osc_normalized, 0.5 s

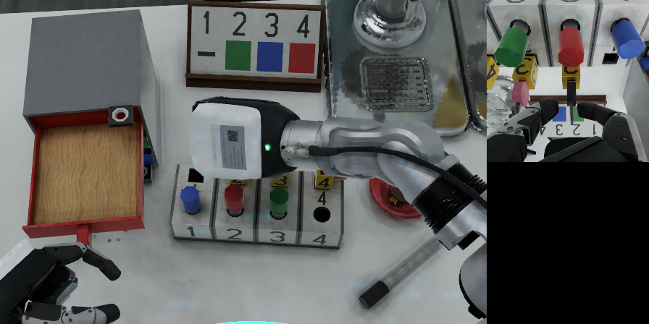R 381 27 137, 49 -4 -87, 7 100 0, 20, tips 11 114 167, 7 155 175, -1 112 105, -22 117 102, -41 128 102. L 190 163 166, 4 -96 -27, 95 13 -30, 40, tips 13 106 164, 20 168 177, 17 111 102, 38 117 97, 57 126 94. Camera -18 -4 843, 48 3 -88, 2 -100 -3

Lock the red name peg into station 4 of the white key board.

[-0.231, 0.059, 0.115, -0.019, -0.004, -0.304, 0.31, 0.000, -0.019, 0.008, 0.001, 0.022, 0.008, 0.000, 0.000, 0.000, 0.000, 0.000, 0.000, 0.000, 0.000, 0.000, 0.000, 0.000, 0.000, 0.000, 0.000, 0.000, 0.02, 0.000, 0.000, 0.000, 0.000, 0.000, 0.000, 0.000, 0.000, 0.000, 0.000, 0.000, 0.000, 0.000, 0.000, 0.000]
